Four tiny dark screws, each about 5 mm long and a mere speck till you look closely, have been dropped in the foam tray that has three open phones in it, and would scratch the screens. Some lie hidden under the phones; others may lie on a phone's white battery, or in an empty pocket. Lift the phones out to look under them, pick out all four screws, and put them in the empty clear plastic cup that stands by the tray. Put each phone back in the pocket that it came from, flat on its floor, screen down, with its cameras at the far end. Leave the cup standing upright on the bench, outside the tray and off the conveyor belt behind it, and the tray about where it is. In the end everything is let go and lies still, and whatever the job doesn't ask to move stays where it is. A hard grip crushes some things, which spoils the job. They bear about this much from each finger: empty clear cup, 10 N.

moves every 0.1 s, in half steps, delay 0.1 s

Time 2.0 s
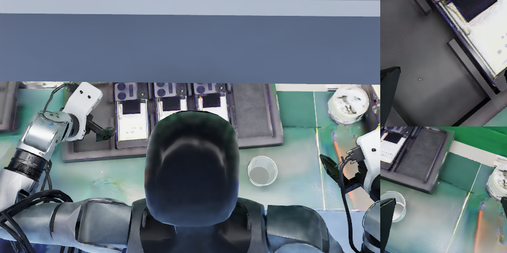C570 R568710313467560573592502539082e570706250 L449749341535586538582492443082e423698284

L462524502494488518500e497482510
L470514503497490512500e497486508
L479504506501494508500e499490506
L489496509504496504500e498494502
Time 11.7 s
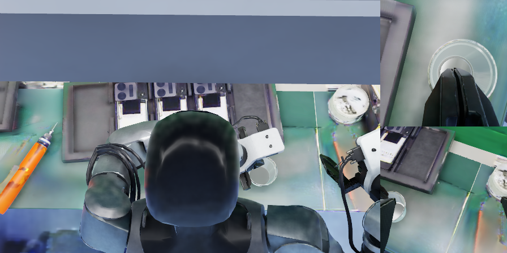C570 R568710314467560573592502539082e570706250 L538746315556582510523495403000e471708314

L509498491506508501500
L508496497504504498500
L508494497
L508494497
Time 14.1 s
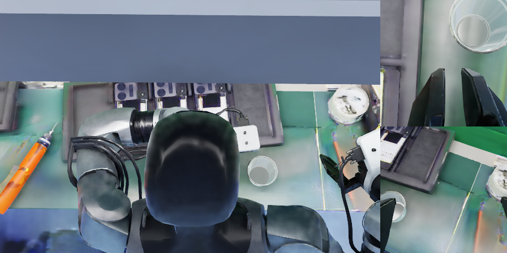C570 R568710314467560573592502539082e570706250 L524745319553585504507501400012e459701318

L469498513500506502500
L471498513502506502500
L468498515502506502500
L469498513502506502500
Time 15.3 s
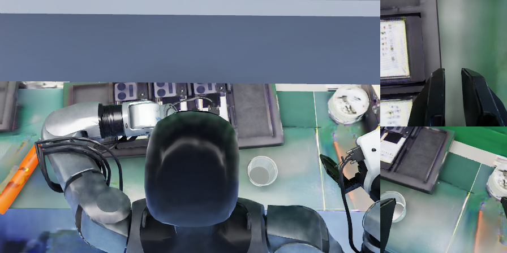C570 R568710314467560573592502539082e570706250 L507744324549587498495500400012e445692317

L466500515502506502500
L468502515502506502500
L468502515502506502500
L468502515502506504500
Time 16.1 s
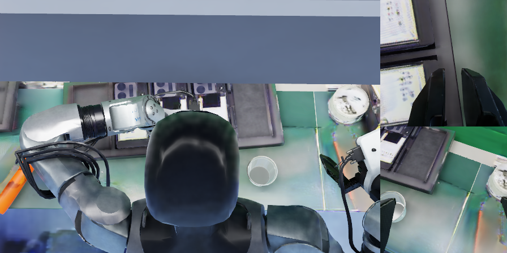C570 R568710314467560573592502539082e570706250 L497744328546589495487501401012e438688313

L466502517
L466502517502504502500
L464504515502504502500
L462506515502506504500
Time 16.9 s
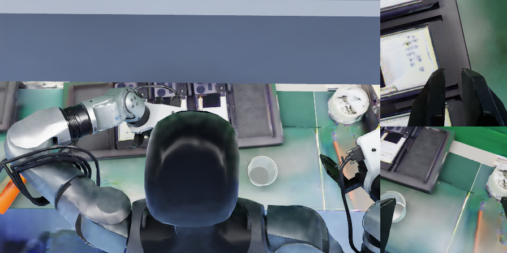C570 R568710314467560573592502539082e570706250 L486745331543590492479501402012e433685309

L461508512500504504500
L461508510500504504500
L459508512502504504500
L459508512502504504500
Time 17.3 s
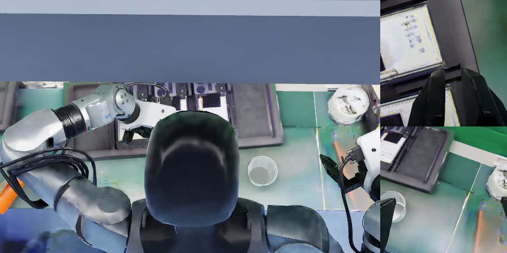C570 R568710314467560573592502539082e570706250 L480746332541591490475501403012e432684307

L461508512500504504500
L459508512500504504500
L459508510500502504500
L457510510502502504500
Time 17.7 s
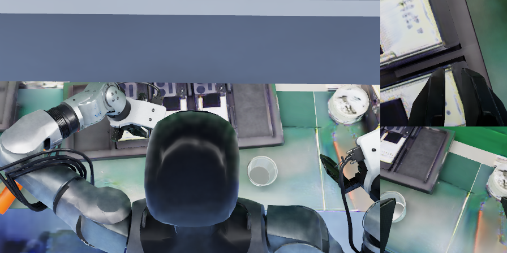C570 R568710314467560573592502539082e570706250 L475747334540591489471501404012e431684306

L459510510502504504500
L459510510
L457508510500504504500
L457508510500504504500
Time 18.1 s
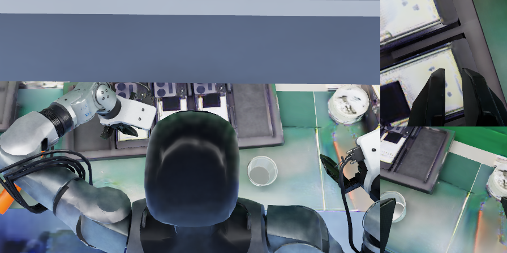C570 R568710314467560573592502539082e570706250 L470749335538592488467501406012e430685305

L457508510501504506500
L459508508
L467506507
L467506507500500504500
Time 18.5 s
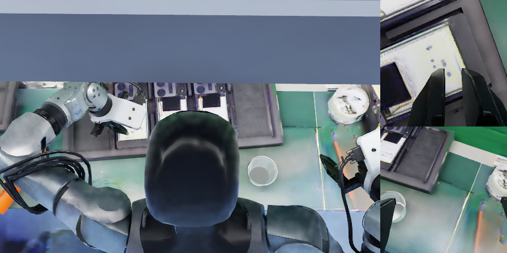C570 R568710314467560573592502539082e570706250 L464750336536592487463501407012e430685305

L469506505
L469508505500500504500
L474506504500500502500
L473506506
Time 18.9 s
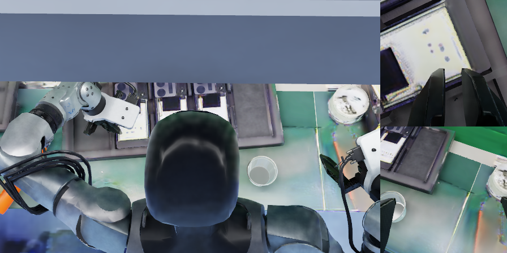C570 R568710314467560573592502539082e570706250 L461751337535593486462501408012e430686305

L476506504500500502500
L478506504
L478504504500500504500
L480504502
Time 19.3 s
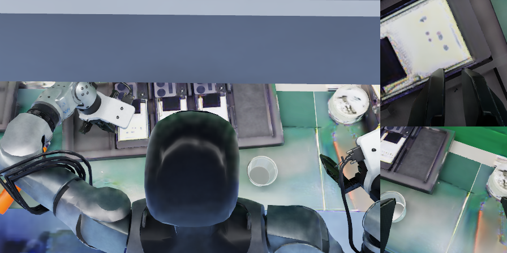C570 R568710314467560573592502539082e570706250 L458751338534593486460501408012e430686305

L480504502
L482504502
L482504502500498502500
L482504502
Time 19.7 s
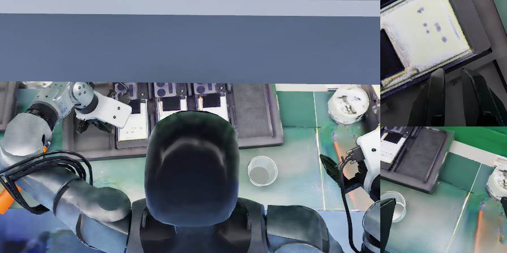C570 R568710314467560573592502539082e570706250 L457752338533593485459500409012e430686305

L482504502
L482504502500498502500
L484504503
L482504502
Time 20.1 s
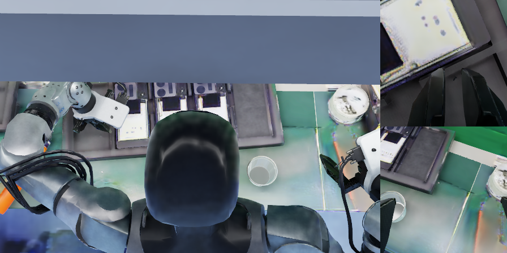C570 R568710314467560573592502539082e570706250 L455752338533593485458501409012e430687305

L482504500500498502500
L482502500
L484502503500500504500
L484502503
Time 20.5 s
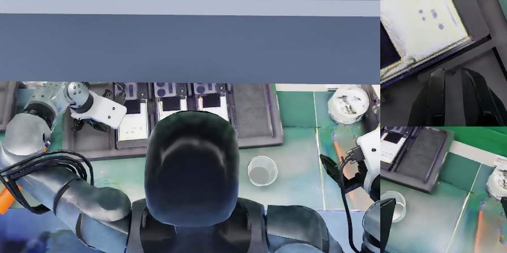C570 R568710314467560573592502539082e570706250 L454752339532593485457501410012e431687305

L486502501
L488500501
L490502501
L490500501
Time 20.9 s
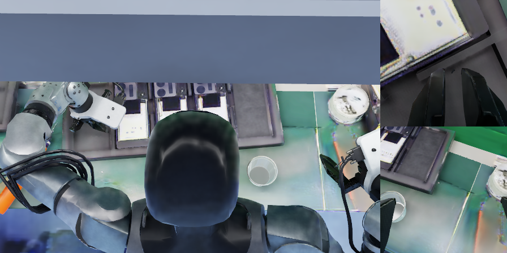C570 R568710314467560573592502539082e570706250 L453753339531594485456500410012e431688306

L490500501
L492500501
L494502501
L496502500
hold
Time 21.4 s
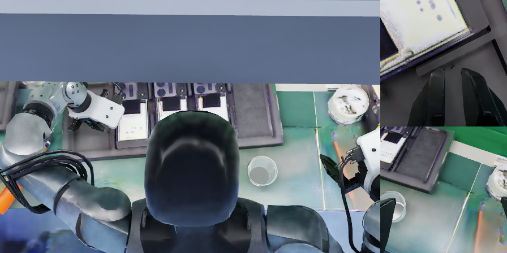C570 R568710314467560573592502539082e570706250 L452753339531594485457500410012e431687305

hold
hold
L498504500500502500500
L498508498500506500500
L498510500500508498500
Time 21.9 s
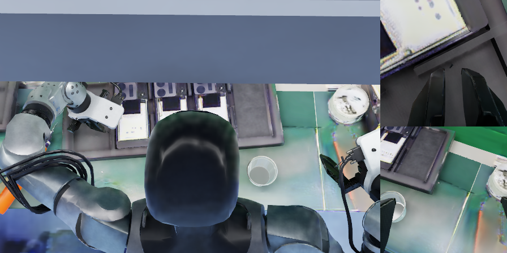C570 R568710314467560573592502539082e570706250 L452753339531594485457500410012e431688306

L500510500500508498500
L498510500500508500500
L498508500500508500500
L498508498500508500500
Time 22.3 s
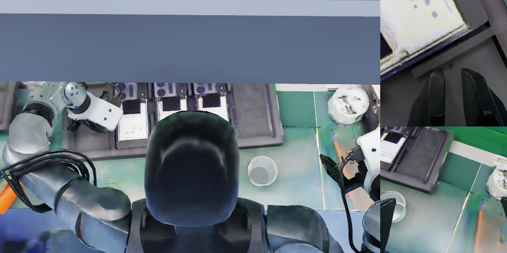C570 R568710314467560573592502539082e570706250 L452755339531594484453500412012e432689306

L498508498500506500500
L498508498500506500500
L498508500
L500508500
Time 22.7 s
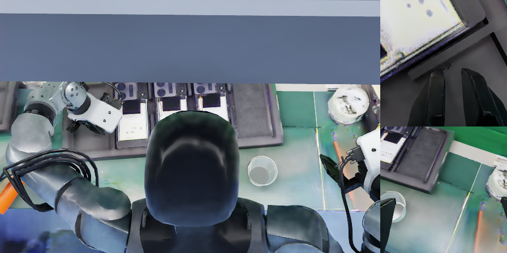C570 R568710314467560573592502539082e570706250 L451756338530594483450500413012e433690307

L500508500
L502508500
L500508500
L500508500
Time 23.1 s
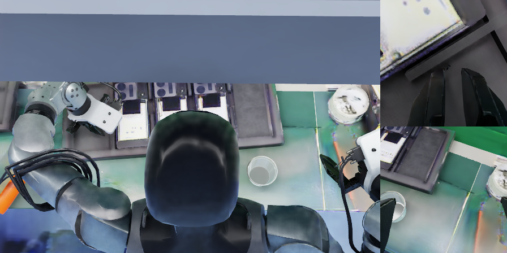C570 R568710314467560573592502539082e570706250 L451757338530594482450500414012e433691307

L500506500
L502504500
hold
hold
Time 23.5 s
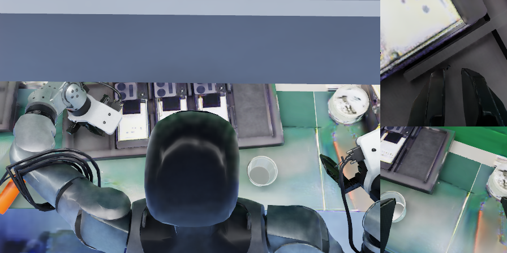C570 R568710314467560573592502539082e570706250 L451758338530594482450500414012e433692307

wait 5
L500502500
L500506500
L500506500
L500504500
L500502500
hold
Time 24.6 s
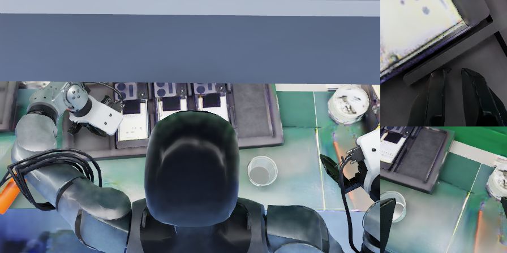C570 R568710314467560573592502539082e570706250 L451759338530594482449500414012e434693308

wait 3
L500502500500502500487
L500502500500502500487
L501502506
L503502506
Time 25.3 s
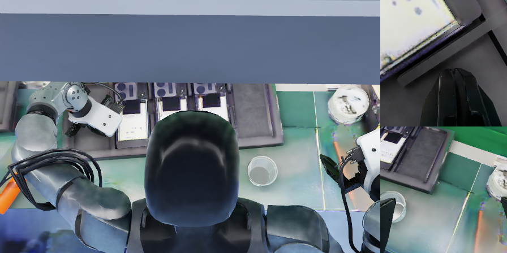C570 R568710314467560573592502539082e570706250 L451759337529594480447498415002e434693308

L503502506
L503502506
L495462512500496496499
L484420517499496494499
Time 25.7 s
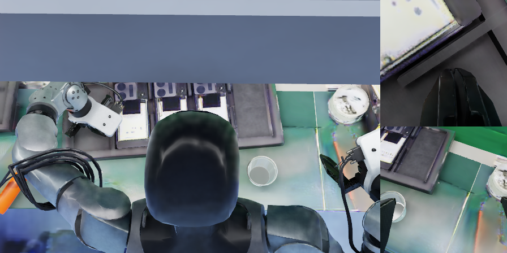C570 R568710314467560573592502539082e570706250 L450759338529594481448499415002e434692308

L489428513499498494499
L501462506499500494499
L506490501
L506492505
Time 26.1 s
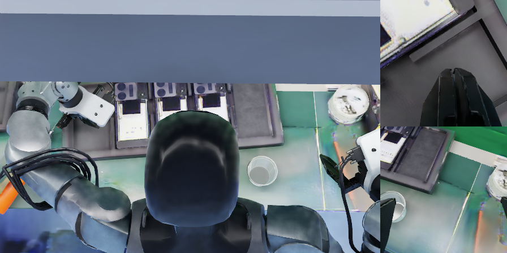C570 R568710314467560573592502539082e570706250 L448751339530593480448498414002e433689307

L503492506
L506492505
L504494504
L502496502
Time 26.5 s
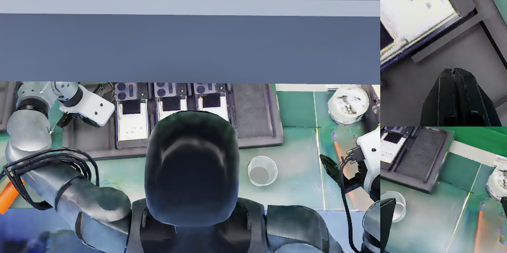C570 R568710314467560573592502539082e570706250 L448750340531593480449499414002e433689308

hold
hold
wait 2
L506500503502498498499e500500500
L521500512505496494499e504502502
